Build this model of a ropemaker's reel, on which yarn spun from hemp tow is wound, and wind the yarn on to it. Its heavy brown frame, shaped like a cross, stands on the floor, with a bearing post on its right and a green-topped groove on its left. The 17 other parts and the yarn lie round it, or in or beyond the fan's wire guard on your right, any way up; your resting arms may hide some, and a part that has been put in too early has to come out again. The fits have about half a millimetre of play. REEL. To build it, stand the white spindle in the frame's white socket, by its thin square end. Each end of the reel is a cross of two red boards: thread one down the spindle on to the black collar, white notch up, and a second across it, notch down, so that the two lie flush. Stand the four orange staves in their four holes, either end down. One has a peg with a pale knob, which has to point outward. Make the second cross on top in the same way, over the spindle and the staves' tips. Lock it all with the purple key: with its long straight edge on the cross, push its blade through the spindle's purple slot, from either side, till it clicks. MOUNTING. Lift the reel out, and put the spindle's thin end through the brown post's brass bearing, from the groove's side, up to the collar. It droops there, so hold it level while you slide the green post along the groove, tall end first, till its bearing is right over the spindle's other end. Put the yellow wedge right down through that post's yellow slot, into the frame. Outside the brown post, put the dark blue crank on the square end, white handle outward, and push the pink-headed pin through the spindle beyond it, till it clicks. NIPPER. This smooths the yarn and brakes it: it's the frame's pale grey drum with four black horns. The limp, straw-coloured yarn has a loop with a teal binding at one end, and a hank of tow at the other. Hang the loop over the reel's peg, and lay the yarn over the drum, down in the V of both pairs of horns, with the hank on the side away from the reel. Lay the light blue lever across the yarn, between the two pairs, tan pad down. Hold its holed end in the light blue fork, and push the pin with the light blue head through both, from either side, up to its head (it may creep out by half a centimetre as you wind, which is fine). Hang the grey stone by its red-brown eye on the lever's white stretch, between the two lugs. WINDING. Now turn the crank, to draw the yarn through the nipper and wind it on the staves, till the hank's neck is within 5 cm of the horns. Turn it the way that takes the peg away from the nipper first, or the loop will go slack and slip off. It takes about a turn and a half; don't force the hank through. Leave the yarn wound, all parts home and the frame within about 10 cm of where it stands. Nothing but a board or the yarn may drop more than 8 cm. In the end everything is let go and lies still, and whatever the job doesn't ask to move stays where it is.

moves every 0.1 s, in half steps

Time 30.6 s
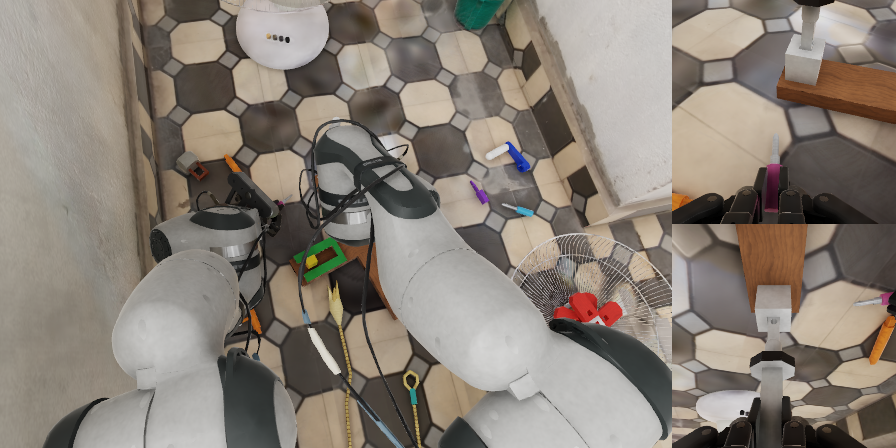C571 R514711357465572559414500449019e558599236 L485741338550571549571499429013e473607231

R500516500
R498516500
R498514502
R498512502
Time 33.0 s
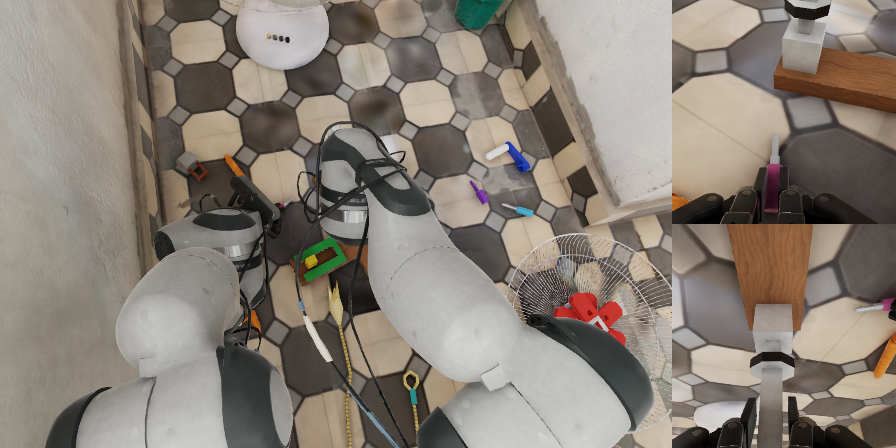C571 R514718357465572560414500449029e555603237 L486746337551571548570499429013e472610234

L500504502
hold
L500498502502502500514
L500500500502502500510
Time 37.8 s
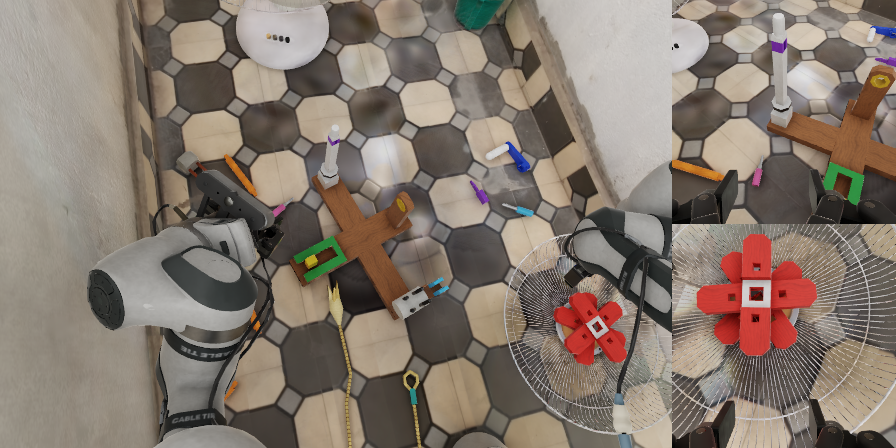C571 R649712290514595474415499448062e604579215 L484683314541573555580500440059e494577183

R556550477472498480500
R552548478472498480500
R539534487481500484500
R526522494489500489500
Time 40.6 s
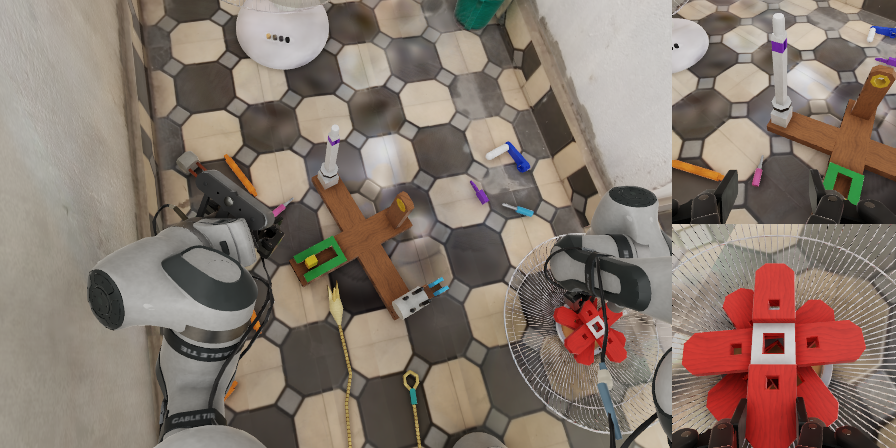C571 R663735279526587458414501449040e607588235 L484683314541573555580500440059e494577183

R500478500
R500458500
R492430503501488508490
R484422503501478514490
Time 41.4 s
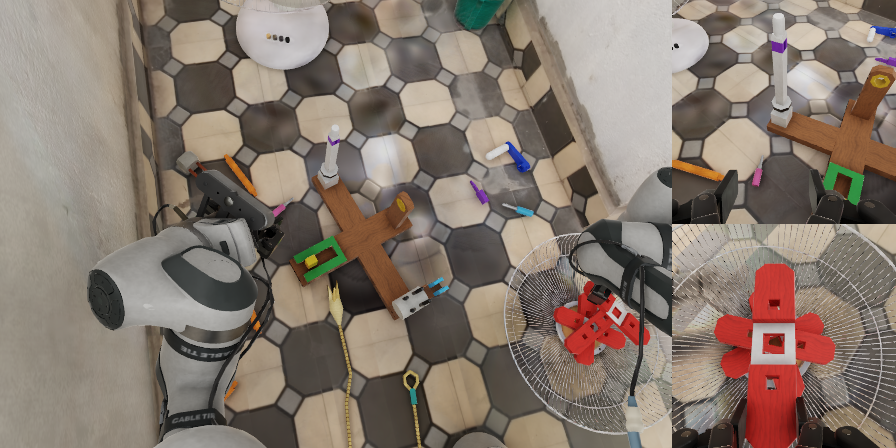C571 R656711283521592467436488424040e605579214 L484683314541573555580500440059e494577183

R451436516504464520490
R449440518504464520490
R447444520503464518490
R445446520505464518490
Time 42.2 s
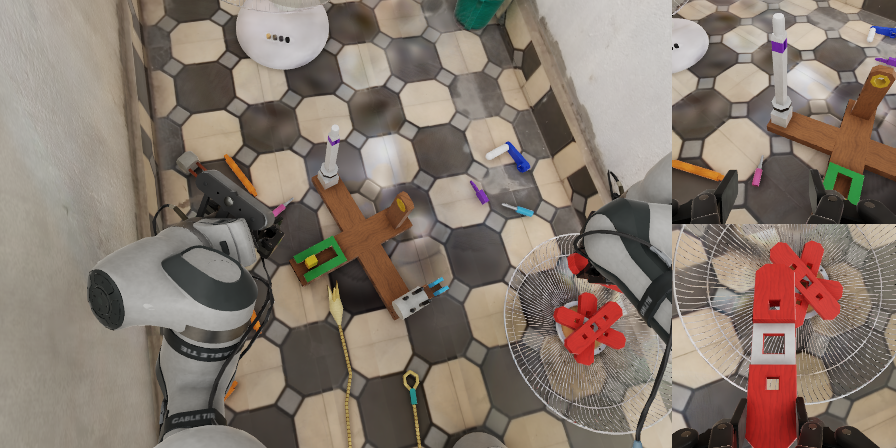C571 R632689293511598484491485402040e603576195 L484683314541573555580500440059e494577183

R436460527509464513490
R436464525509462513490
R434466527509462511490
R432468530509462511490
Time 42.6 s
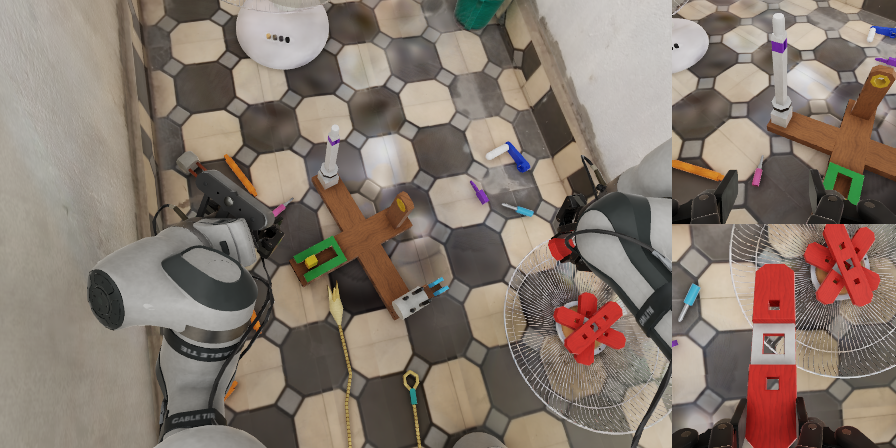C571 R619681299506600493521492403040e603576190 L484683314541573555580500440059e494577183

R430472532509462509490
R430474530511462509490
R432476532511462507490
R430476530511462507490
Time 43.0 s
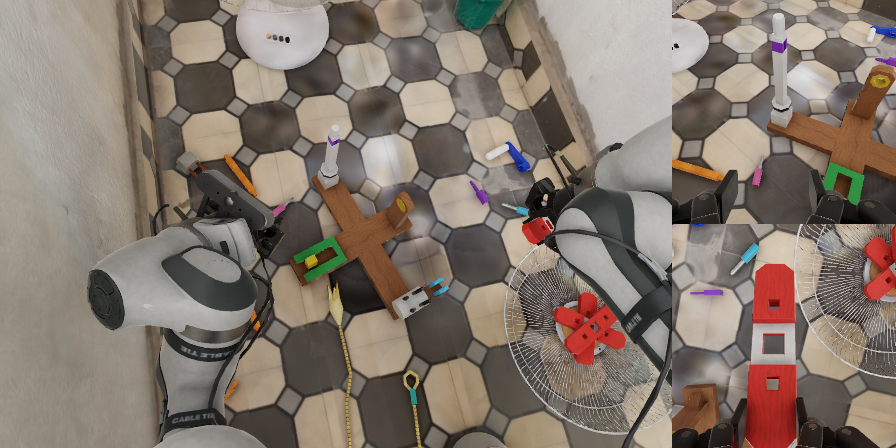C571 R604676306501600501548501413040e603576189 L484683314541573555580500440059e494577183

R428480532513460507490
R428482534513460507490
R430484532512462505490
R428484532512462505490
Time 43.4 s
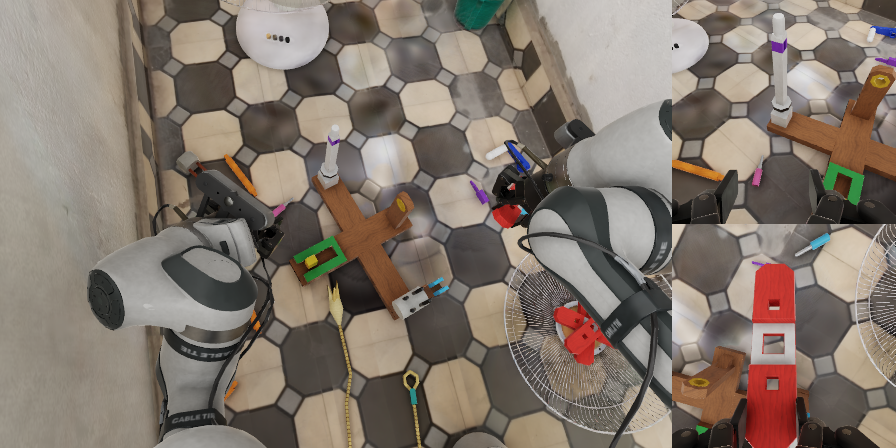C571 R588672313495599510572510431040e603576190 L484683314541573555580500440059e494577183

R427488536514462503490
R429492536514462503490
R429492536514462501490
R428492534514462501490
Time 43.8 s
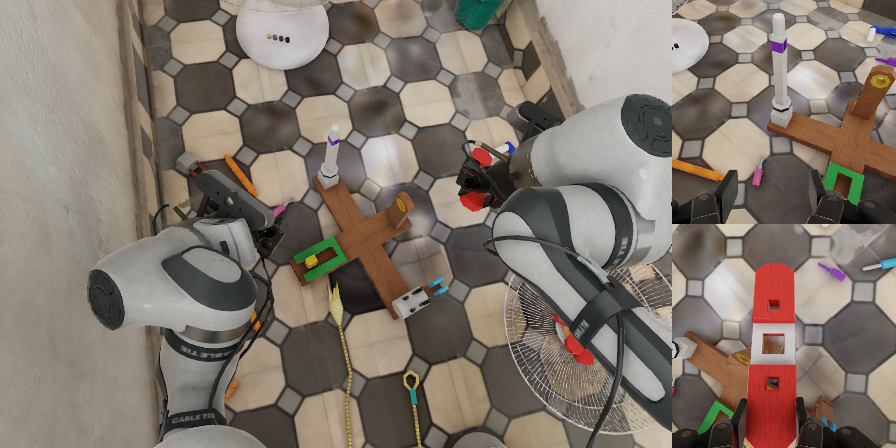C571 R573670320490598518589517457040e602576193 L484683314541573555580500440059e494577183

R427494536516462501490
R427498536516464501490
R429500536518464499490
R427500534518464497490
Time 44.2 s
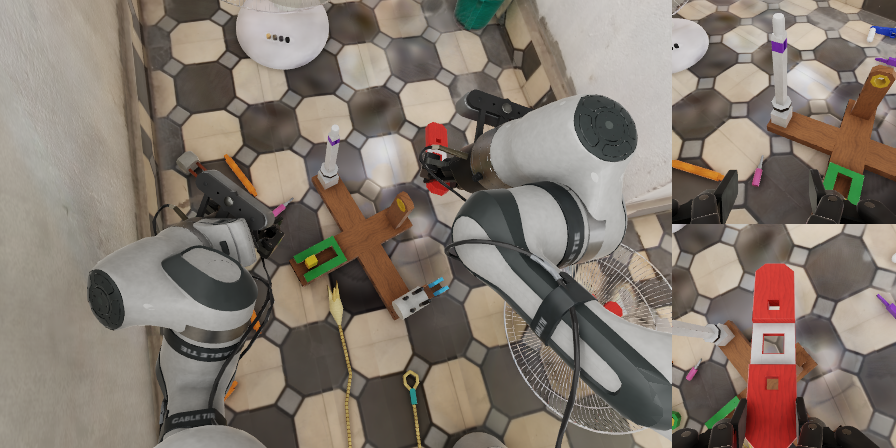C571 R557669327485595527597519486040e599576198 L484683314541573555580500440059e494577183

R427500534518464497490
R427502536518464497490
R429506538518464497490
R429508536520464494490
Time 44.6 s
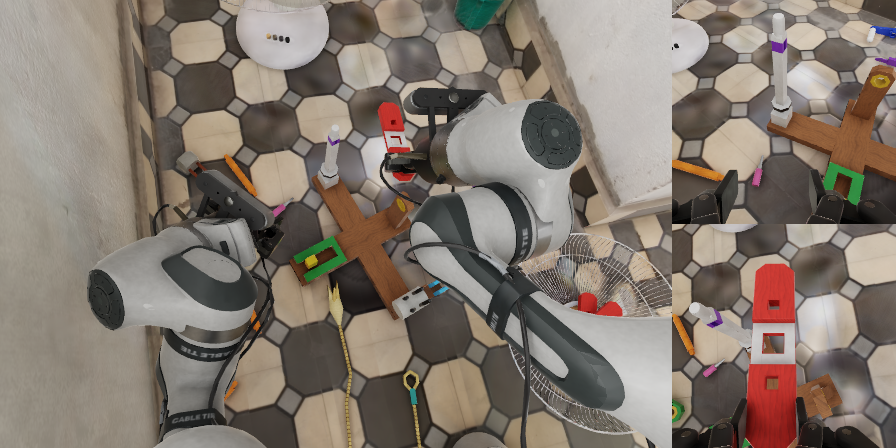C571 R542670334480592534598515516040e595577204 L484683314541573555580500440059e494577183

R427510536519464492490
R427512534519464492490
R432518534519468492490
R436522533520470494490
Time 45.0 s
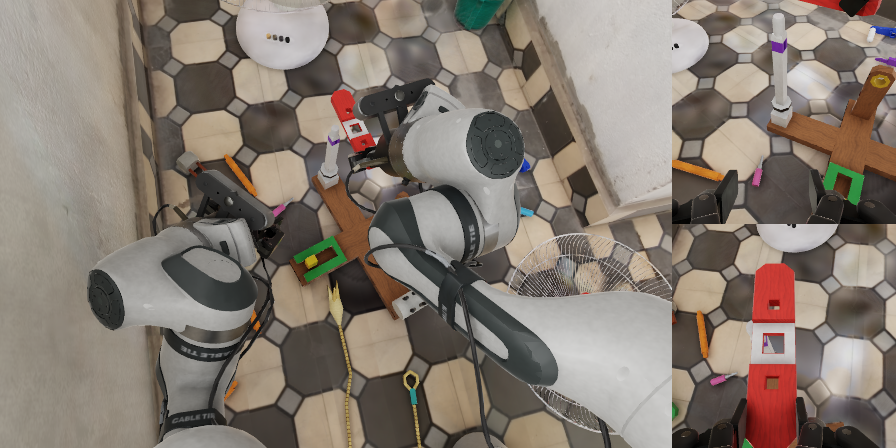C571 R527673340476588542591505542040e589578211 L484683314541573555580500440059e494577183

R454520524516476495490
R467512519510484497490
R489502509506494498490
R494498502
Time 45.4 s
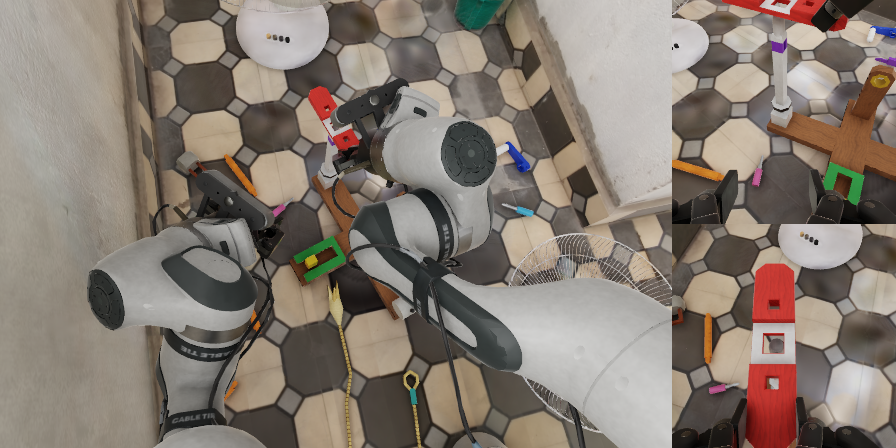C571 R521676343474586545586500551040e585580215 L484683314541573555580500440059e494577183

hold
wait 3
R500504504498500500490
R500508506
R498508506496498498490
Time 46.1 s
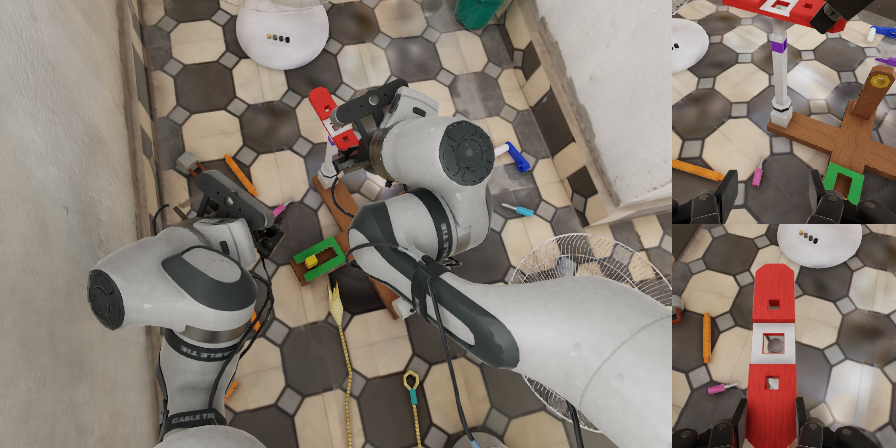C571 R521677343474586544586500551040e585580216 L484683314541573555580500440059e494577183

R496506506
R496502504
hold
R500506500
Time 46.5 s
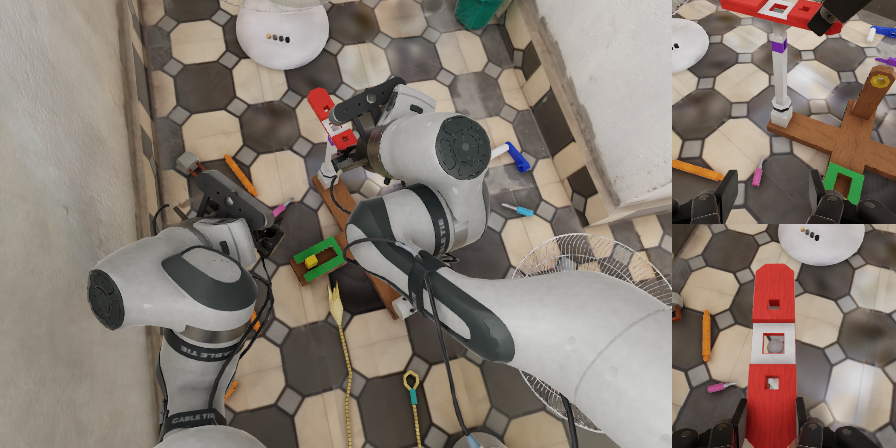C571 R521678344475587543586500551040e584580217 L484683314541573555580500440059e494577183

R500512500
R498514502
R498514502
R498512500
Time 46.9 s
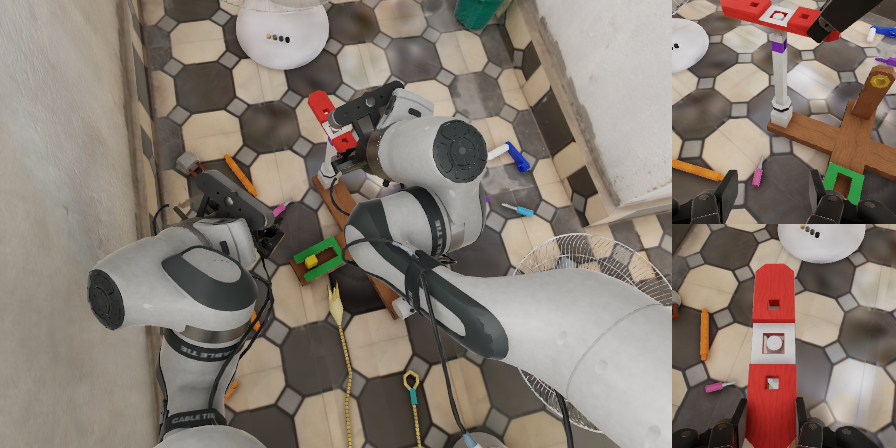C571 R521680344475587543586500551040e583581218 L484683314541573555580500440059e494577183

R498510500
R498512500
R498514502
R498514500
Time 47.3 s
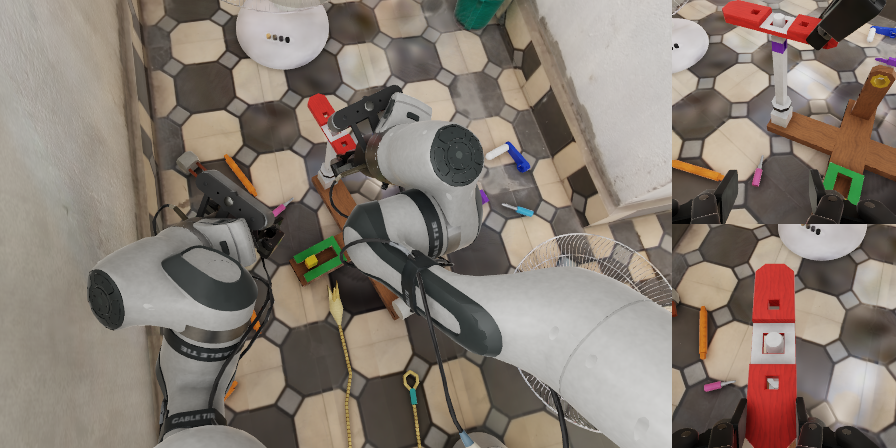C571 R521683344475587543586500551040e583581219 L484683314541573555580500440059e494577183

R498512500
R498512500
R500512502
R500514502
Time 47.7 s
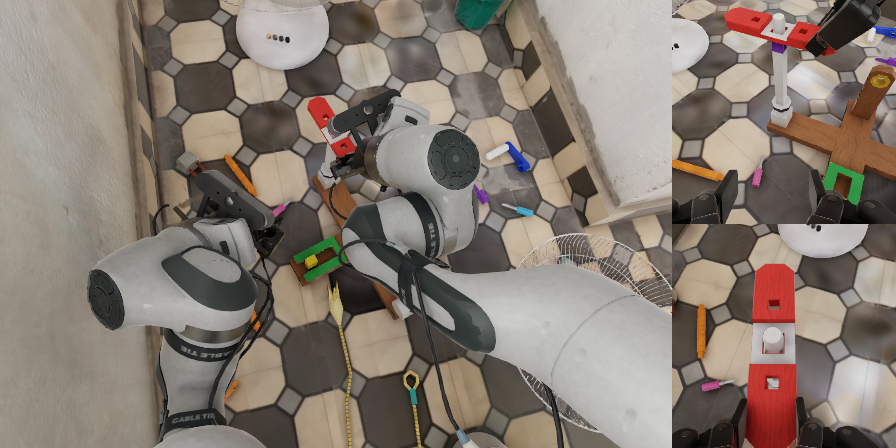C571 R521686344475587543586500551040e582582220 L484683314541573555580500440059e494577183

R498514500
R498512498
R498512500
R498510502
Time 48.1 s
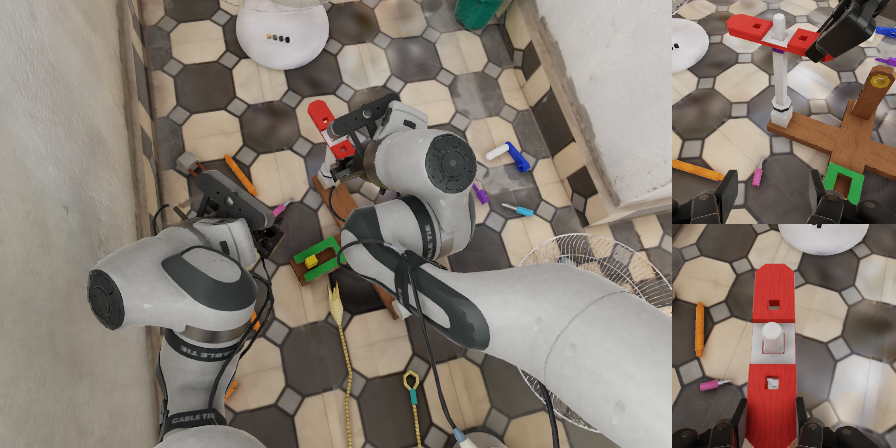C571 R521688344475587543586500551040e581582221 L484683314541573555580500440059e494577183

R498512502
R498512500
R498506500
hold
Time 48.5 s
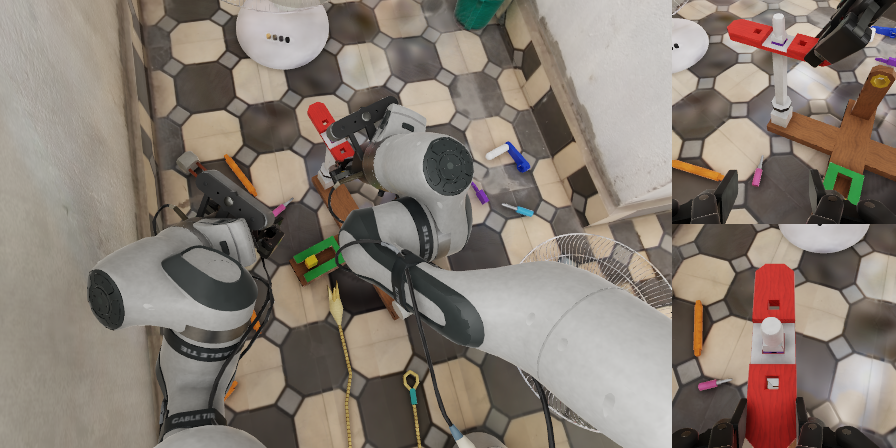C571 R521690344475587543586500551040e581583222 L484683314541573555580500440059e494577183

hold
hold
R500506500
R500512500
R500514500
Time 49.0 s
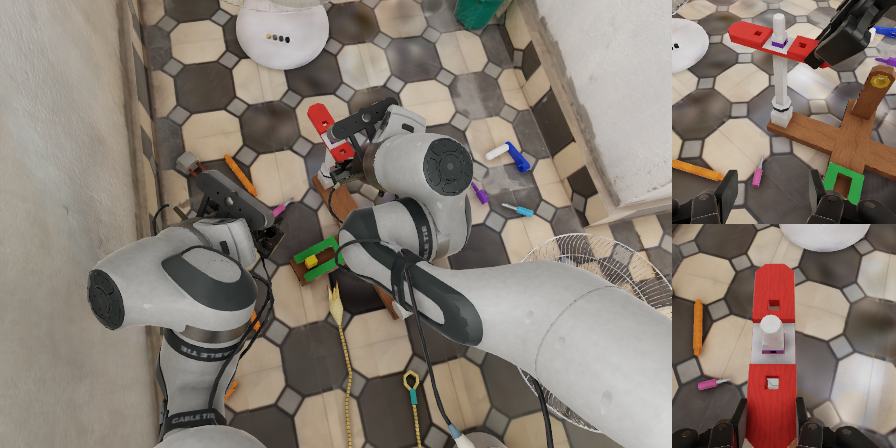C571 R521691344474587543586500551040e580583222 L484683314541573555580500440059e494577183

R498514500
R498514500
R500514500
R500514500
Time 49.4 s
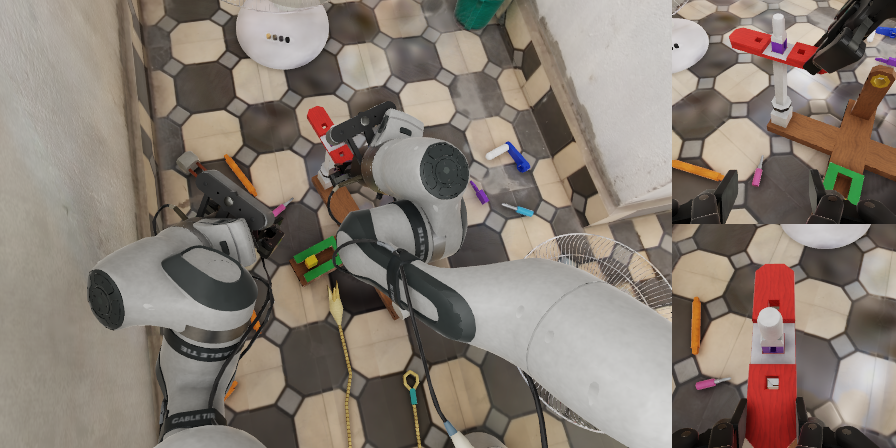C571 R521694344474587543586500551040e579584224 L484683314541573555580500440059e494577183

R500514500
R500512500
R498514500
R500514500
